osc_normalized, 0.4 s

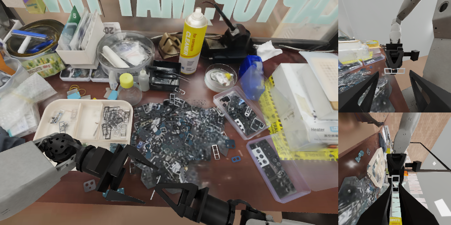R 358 -11 145, 41 91 0, 1 0 100, 16. L 369 18 149, -40 -92 0, -92 40 -1, 72. Camera 323 -8 586, 45 -6 -89, -4 -100 5

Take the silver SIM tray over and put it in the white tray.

[0.000, 0.000, 0.000, 0.000, 0.000, 0.000, 0.99, -0.027, -0.066, 0.000, 0.003, -0.008, 0.000, 0.04]
